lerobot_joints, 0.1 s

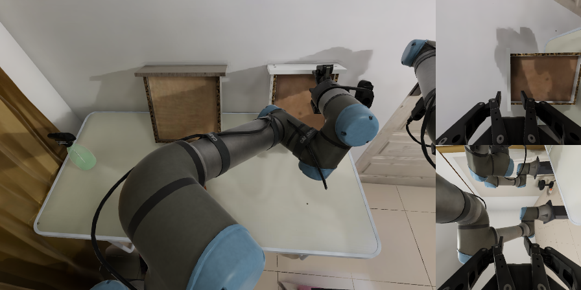R joints -110 -136 -55 -173 98 -91, 361 -530 310, -86 50 5, -4 2 -100, 50. L joints -134 -122 -84 -6 131 69, 603 -235 339, 91 -1 -41, -41 0 -91, 50. Camera 5 -1 853, 57 8 -82, 5 -100 -7
{"right_j1.pos": -110.2, "right_j2.pos": -135.8, "right_j3.pos": -55.4, "right_j4.pos": -172.6, "right_j5.pos": 98.5, "right_j6.pos": -90.6, "right_grip.pos": 57, "left_j1.pos": -134.4, "left_j2.pos": -122.0, "left_j3.pos": -83.5, "left_j4.pos": -5.6, "left_j5.pos": 130.8, "left_j6.pos": 68.8, "left_grip.pos": 57}

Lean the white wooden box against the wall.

{"right_j1.pos": -110.2, "right_j2.pos": -135.8, "right_j3.pos": -55.4, "right_j4.pos": -172.6, "right_j5.pos": 98.5, "right_j6.pos": -90.6, "right_grip.pos": 57, "left_j1.pos": -134.7, "left_j2.pos": -121.4, "left_j3.pos": -84.1, "left_j4.pos": -5.9, "left_j5.pos": 131.1, "left_j6.pos": 68.5, "left_grip.pos": 57}
